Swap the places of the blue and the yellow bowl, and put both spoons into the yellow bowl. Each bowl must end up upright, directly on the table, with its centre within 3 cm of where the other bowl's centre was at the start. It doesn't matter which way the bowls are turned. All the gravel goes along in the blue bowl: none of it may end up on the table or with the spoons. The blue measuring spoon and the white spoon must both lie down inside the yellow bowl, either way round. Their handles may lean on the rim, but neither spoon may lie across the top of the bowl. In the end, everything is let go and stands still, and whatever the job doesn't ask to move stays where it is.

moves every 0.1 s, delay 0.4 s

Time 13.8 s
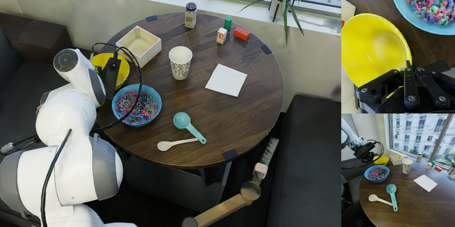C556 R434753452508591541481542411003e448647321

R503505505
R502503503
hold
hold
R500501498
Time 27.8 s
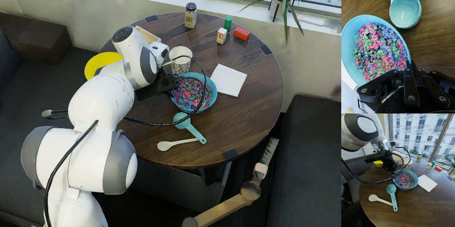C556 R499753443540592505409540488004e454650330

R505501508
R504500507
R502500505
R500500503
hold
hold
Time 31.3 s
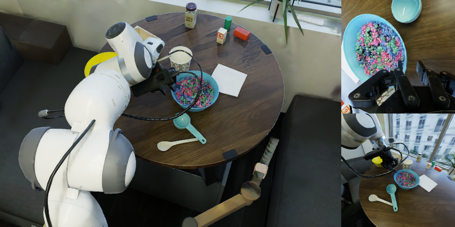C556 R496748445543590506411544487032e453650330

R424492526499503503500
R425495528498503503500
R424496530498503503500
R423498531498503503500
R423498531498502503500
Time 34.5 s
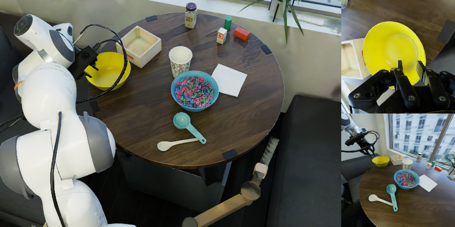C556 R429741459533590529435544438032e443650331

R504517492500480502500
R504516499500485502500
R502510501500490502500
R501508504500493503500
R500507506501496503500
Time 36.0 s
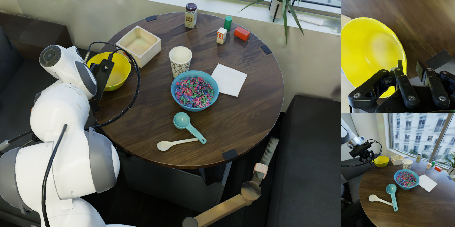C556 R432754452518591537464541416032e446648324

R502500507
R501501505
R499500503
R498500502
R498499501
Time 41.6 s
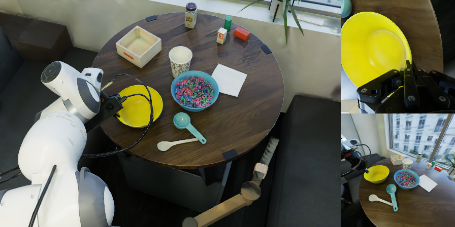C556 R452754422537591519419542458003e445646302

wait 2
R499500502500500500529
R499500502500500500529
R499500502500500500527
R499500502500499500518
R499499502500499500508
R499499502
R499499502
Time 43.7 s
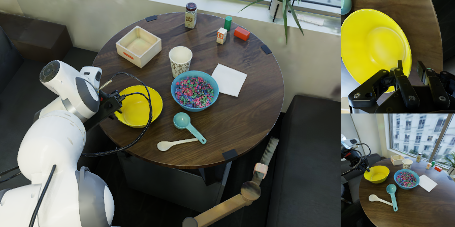C556 R450751424537591520420542459032e445646301

R536483473508533507500
R539488472508534507500
R540493471508534507500
R539496471508533507500
R538497471509533507500
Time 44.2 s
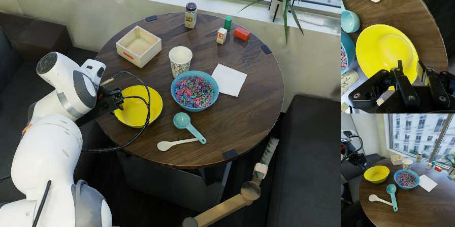C556 R455743421539590518411542482032e445647296

R537499471509533508500
R537499472509533508500
R536501472509533508500
R536502474509533508500
R535504475510533508500
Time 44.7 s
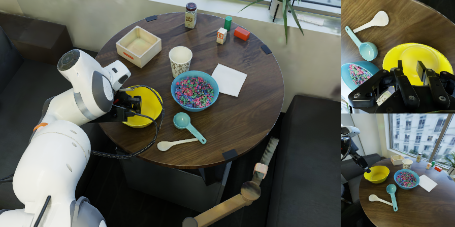C556 R470740416538591514409535523032e444648291

R534506476510533508500
R534508477511533507500
R533510479511533507500
R531514480511532508500
R529517481511532508500
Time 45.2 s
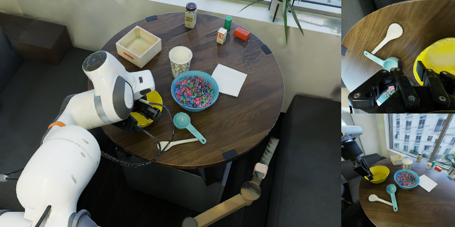C556 R485740409537593509424524560032e442648289

R523522484510529507500
R518525488509527507500
R509526491508522506500
R504524494507519506500
R500517495505513505500
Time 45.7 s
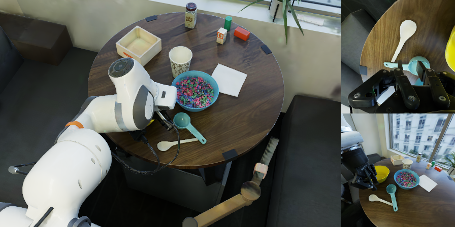C556 R500743403534594507454510588032e441648290

R498511496503508504500
R497506496502505503500
R497504496502504502500
R497504496501503502500
R497504496501503502500
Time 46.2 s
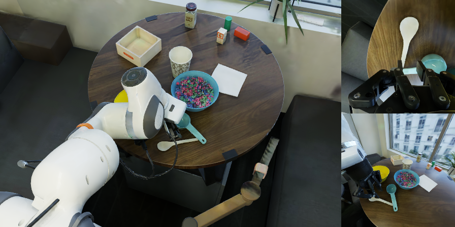C556 R504750402532595507471502596032e441647292

R498503496501502502500
R498502497
R499501497
R499499498
R499498498
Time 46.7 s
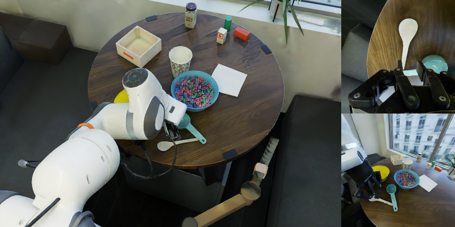C556 R503751401530595507474501597032e441647293

R499498499
R499498499
hold
hold
hold
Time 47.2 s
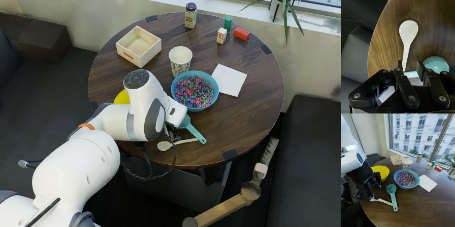C556 R503751401530595507475500597032e441647293

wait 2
R500509499
R500517499
R500524499
R501526500
R502525501
R503521503
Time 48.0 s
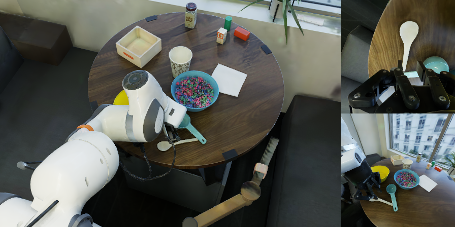C556 R502752400530595508475500597032e441648292

R504515504
R505513504
R506512504
R506513503
R505513503
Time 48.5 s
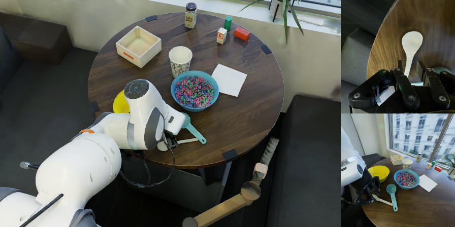C556 R501759399528596508474499597032e441647294

R505513503
R505510503
R505507503
R505505504
R505503504
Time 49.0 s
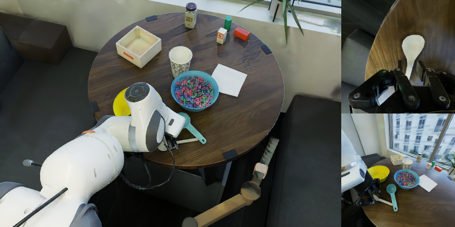C556 R501763399528596508475499597032e442647296

R504503503
R503502503
R502500503
R502499503
R502498502
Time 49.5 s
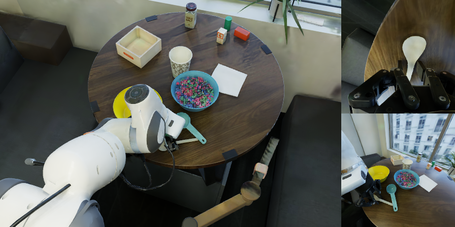C556 R502764399529595508475500597032e443647298

R501498502
hold
hold
hold
hold
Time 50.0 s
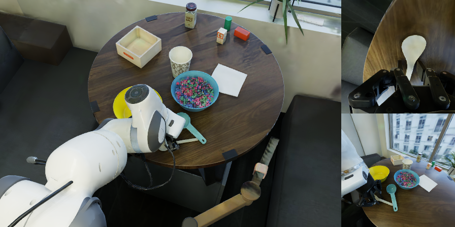C556 R502765400530595508475500597032e444646299

hold
R500500499499501500468
R500500499499501500468
R500500499499501500471
R500500498499501500481
R500500498499500500486
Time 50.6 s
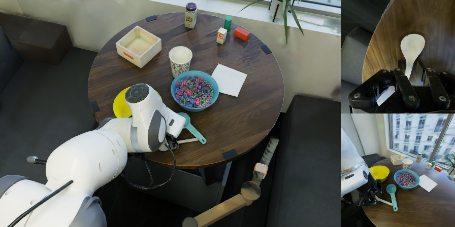C556 R502765401530595508475500597029e444646299

R500500498499500500486
R500500498500500500486
hold
hold
hold
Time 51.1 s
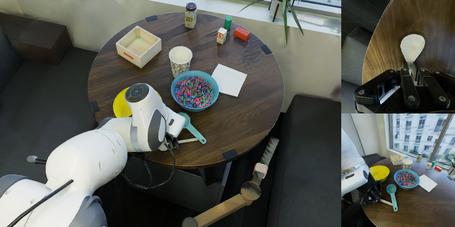C556 R502765401530595508475500597013e444646300

hold
R494499497
R487498495
R479493493
R471488491
R470475490501503498490
R472464490501505497490
R473453493502511493490
R475446498502515489490
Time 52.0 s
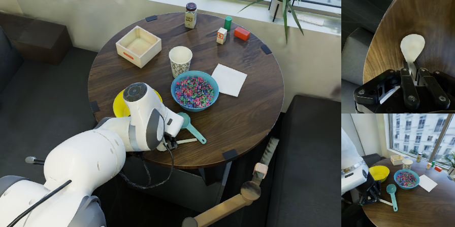C556 R500764400531595506475502597013e442647298

R471445508502518486490
R469447516501519484490
R467461528500520483490
R467473538500521482490
R466493550499522482490
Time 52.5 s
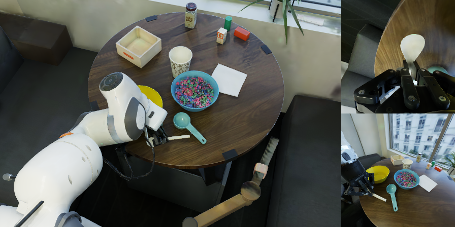C556 R493751398540592501486504599013e436648291

R464509559499523483490
R467523561498522486490
R469532560498522488490
R478539548498517493490
R485543537499513497490
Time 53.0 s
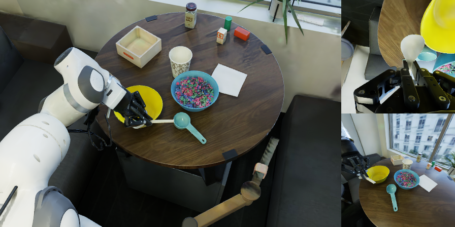C556 R479736407565575487517502599013e435649303

R490541524498508500490
R491534513498504501490
R490527508
R490522504
R490514503
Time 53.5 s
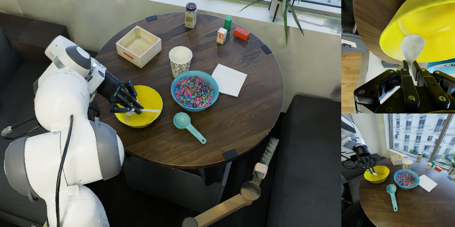C556 R473745421571566474535499594013e448650331

R492509502
R493506502
R493505502
R493505502
R493505502
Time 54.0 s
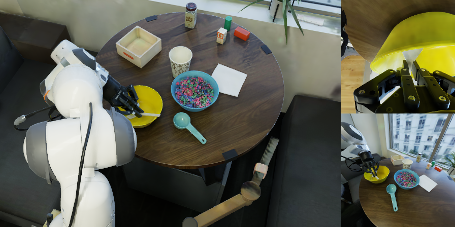C556 R472754423570565471538499592013e453654340

R495504502
R497503502
R499502501
hold
hold
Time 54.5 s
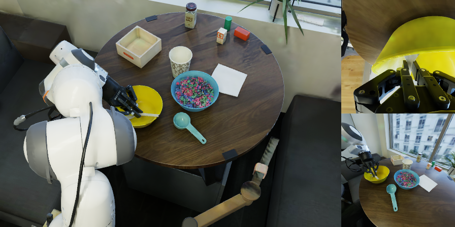C556 R471754423570565472538500593013e453654341

hold
hold
hold
R499500499500500501514
R499500499500500501512
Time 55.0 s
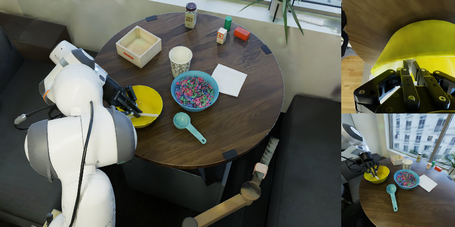C556 R471755424570565472538500593013e453655342

R499500499500500501512
R499500499500500501505
hold
hold
hold
hold
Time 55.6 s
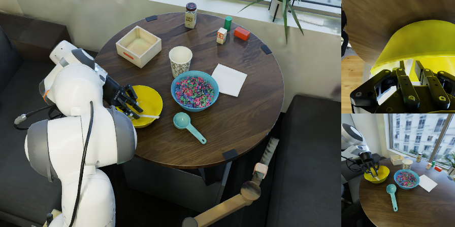C556 R471755424570566471538500593026e453655342

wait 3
R497490502
R493482503
R494476503501500502500
R496474501502501503500
R509477496505503507500
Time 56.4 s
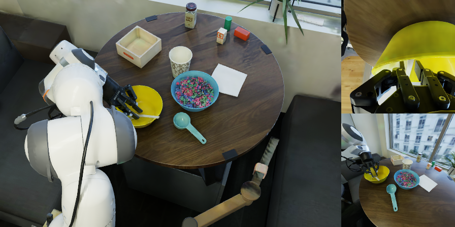C556 R471755424569566471538501593026e453654341

R522482492507505512500
R538488488511507517500
R549492483513508520500
R554494479515509521507
R553496476515509521507
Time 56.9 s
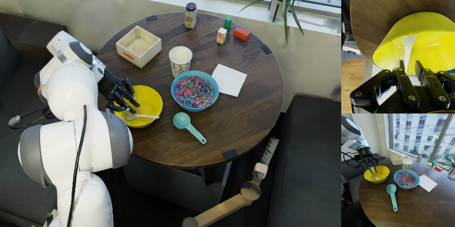C556 R469747425563573473540499592026e450652335

R550499475515509521510
R547502476515508521505
R546505477515508521509
R545507478514509521505
R544510478513509522500
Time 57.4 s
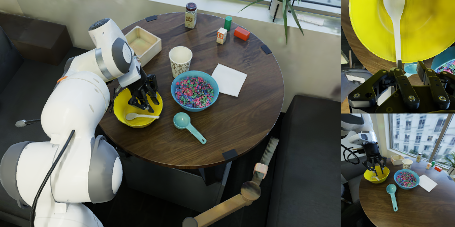C556 R486744423538591482550497587033e447648322

R542512480513509522500
R537515483511508520500
R532518485510507519500
R521522490507505515500
R514526494505504513500
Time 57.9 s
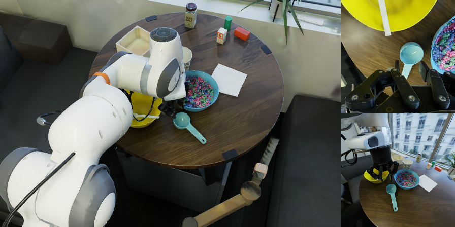C556 R507742417505600502562495579041e448646313

R505525497502503509500
R499521498499502505500
R496517498498501503500
R495514498497501502500
R495513497497501502500
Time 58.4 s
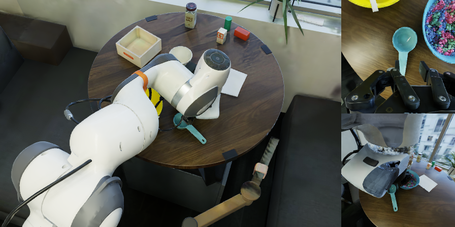C556 R517744413488598515567497574041e452646313

R495513497497501502500
R496512498497501502500
R497509498
R498505499
hold
hold
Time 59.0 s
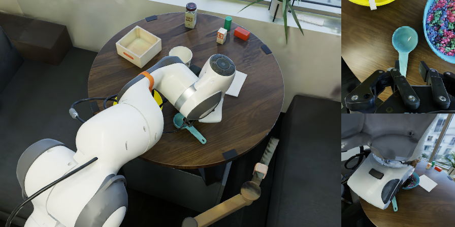C556 R517747413485598515567499574041e453647314

R501498499
R501498499
R501498499
R501498499
R501498499
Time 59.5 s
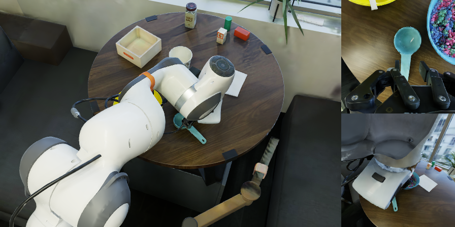C556 R516749413484598514568501573041e454647315

R500498499
R500498500
R500498500
R500506499
R499515499
R499523498
R499528499
R500529500
R500526501
R501520502
R500517502
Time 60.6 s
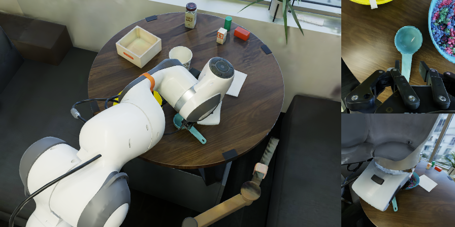C556 R516751412484598514569501573041e454647315

R500516502
R500516502
R500517502
R500517502
R499514502
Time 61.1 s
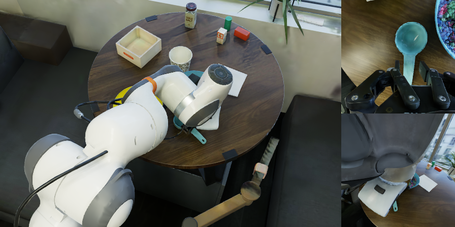C556 R516757412484598513569501572041e456647317

R499511503
R499509503
R499508503
R499507503
R499507502
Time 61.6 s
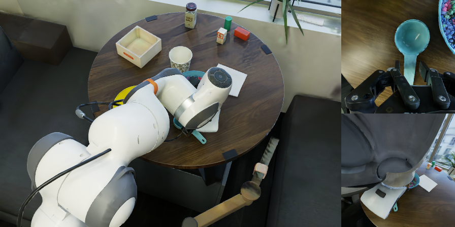C556 R517760411484598513569502572041e457647318

R499507502
R498505502
R499503501
hold
hold
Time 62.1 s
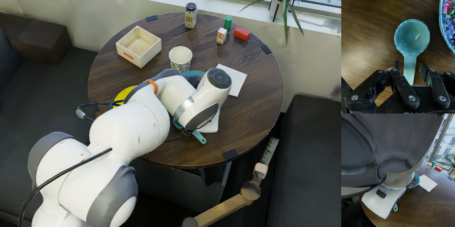C556 R517761412485598513569501572041e457648318

hold
hold
hold
hold
hold
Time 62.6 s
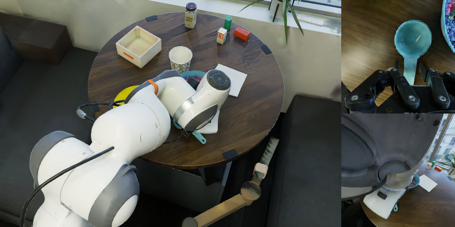C556 R516763412484598514568501573041e458648319

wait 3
R500498500500500500460
R500498500500500500460
R500498500500500500460
R500498500500500500471
R500499500500500500476
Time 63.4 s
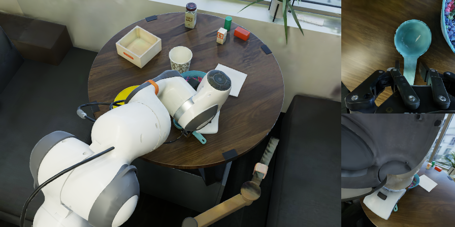C556 R516763412484598514568501573040e458648319

R500499500500500500476
R500499500500500500476
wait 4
R499489499
R499478499
R498458499498500498490
R497443499497499497490
R489440502493498493490
R483443504490497490490
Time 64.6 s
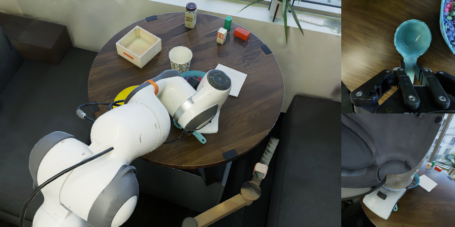C556 R517761412485598514568500573023e457648318

R467458512487496487490
R456471519486496485490
R447486525485496484490
R444496527485496483490
R445505528485496483490
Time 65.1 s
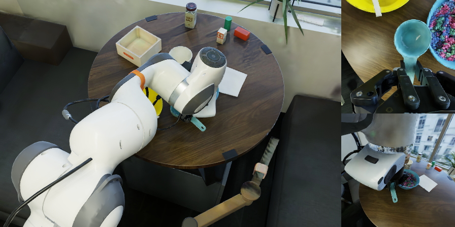C556 R513742414490599511565498576023e451646313

R448510531485496483490
R455516531486496484490
R461519531488497486490
R475524526490499489490
R487527520493500492490
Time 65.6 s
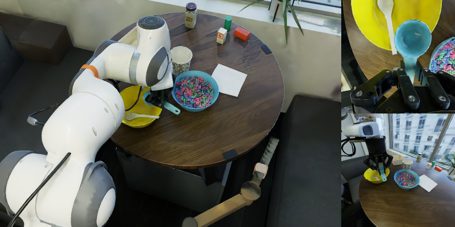C556 R490737423509600496557498582023e446647314

R499527514495501495490
R505526510497501496490
R506523509498502497490
R505522510500501497490
R504516510
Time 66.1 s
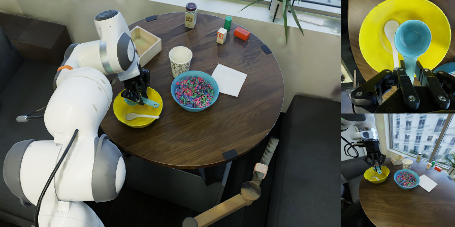C556 R475744430523596485552501585023e449648324

R503511509
R503507508
R503505507501501497490
R503504507501501497490
R502504506
